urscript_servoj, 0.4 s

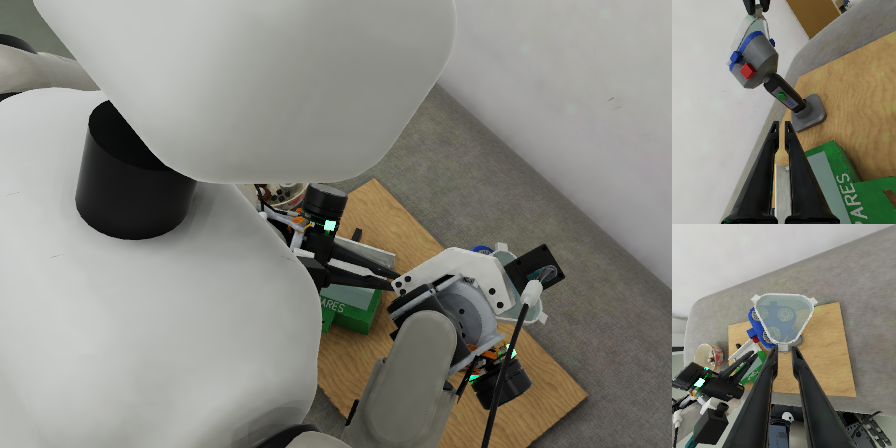R joints -15 -4 23 -32 3 -36 78, 261 -66 177, 62 21 -76, -11 -93 -35, 12. L joints -41 30 -82 21 -2 25 -18, 257 42 87, 63 -75 -21, -63 -33 -70, 0. Camera -46 -261 819, 34 44 -83, 79 -61 0
servoj([-0.2592, -0.0677, 0.3947, -0.5653, 0.0597, -0.6246, 1.3641]) # right
rq_move(189) # right
servoj([-0.7230, 0.5216, -1.4323, 0.3739, -0.0434, 0.4289, -0.3220]) # left
rq_move(255) # left

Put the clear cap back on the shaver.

servoj([-0.2808, -0.0182, 0.4047, -0.5462, 0.0569, -0.6365, 1.3885]) # right
rq_move(255) # right
